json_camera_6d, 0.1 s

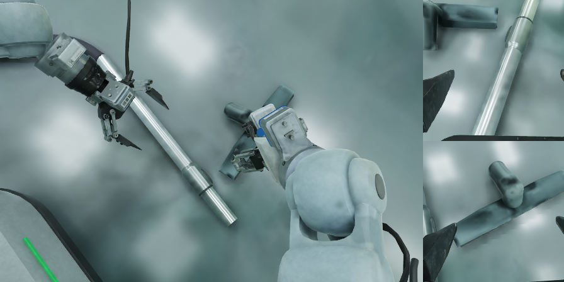R 94 -8 647, -14 -22 97, 86 -51 1, 101. L -118 -24 678, 64 54 55, -51 83 -22, 101. Camera 768, 0 -28 -96
{"right": {"position": [0.094, -0.008, 0.647], "rotation": [-0.489, -0.833, -0.258, 0.861, -0.508, 0.011], "gripper": 0.101}, "left": {"position": [-0.118, -0.024, 0.678], "rotation": [0.572, 0.140, -0.808, -0.510, 0.832, -0.217], "gripper": 0.101}}

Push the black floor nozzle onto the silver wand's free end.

{"right": {"position": [0.090, -0.032, 0.669], "rotation": [-0.566, -0.795, -0.219, 0.807, -0.588, 0.054], "gripper": 0.101}, "left": {"position": [-0.101, -0.008, 0.690], "rotation": [0.539, 0.190, -0.821, -0.593, 0.778, -0.210], "gripper": 0.101}}
